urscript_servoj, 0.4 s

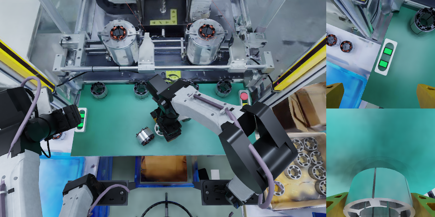R joints 39 106 65 -50 -14 100, 218 4 245, -17 20 -97, -86 -50 5, 60. L joints 24 55 48 -54 3 3, 219 321 375, 46 16 -87, 34 -94 1, 79. Camera 45 -3 944, 34 1 -94, -1 -100 -1
servoj([0.6781, 1.8523, 1.1423, -0.8752, -0.2522, 1.7371]) # right
rq_move(91) # right
servoj([0.4139, 0.9623, 0.8381, -0.9413, 0.0458, 0.0594]) # left
rq_move(40) # left

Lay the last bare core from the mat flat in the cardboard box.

servoj([0.5124, 1.6329, 1.0735, -0.9683, -0.2534, 1.5991]) # right
rq_move(201) # right
rq_move(37) # left
